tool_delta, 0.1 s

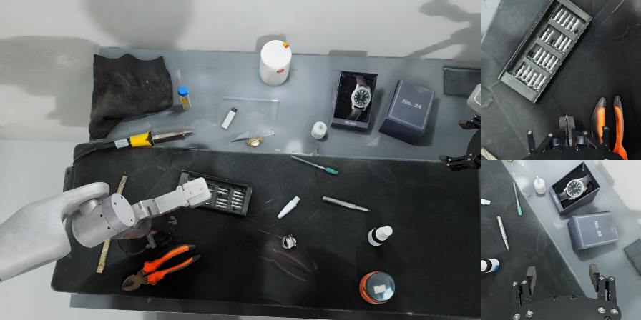R 393 1006 302, -48 82 31, 54 0 84, 71. L -141 1159 181, 31 94 15, 42 0 -91, 2. Camera 1208, 0 97 26, 100 0 0

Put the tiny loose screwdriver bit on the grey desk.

R500500500500500500500 L509493502502501496498
